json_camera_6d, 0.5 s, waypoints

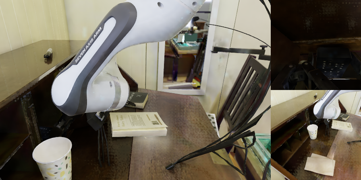R -252 149 648, -50 75 44, -17 41 -89, 68. Camera 428, 0 -91 -41
{"arm": {"position": [-0.252, 0.149, 0.648], "rotation": [0.851, 0.520, 0.075, -0.173, 0.412, -0.895], "gripper": 0.068}}

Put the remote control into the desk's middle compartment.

{"arm": {"position": [-0.209, 0.147, 0.617], "rotation": [0.835, 0.478, 0.271, 0.061, 0.410, -0.910], "gripper": 0.030}}
